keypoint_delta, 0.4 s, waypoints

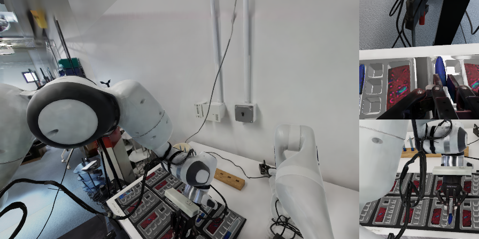R -111 602 343, -51 72 -47, -68 0 73, 14. Camera 644, -5 34 94, 99 16 0

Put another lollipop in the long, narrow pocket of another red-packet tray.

R500501500515499484485499517
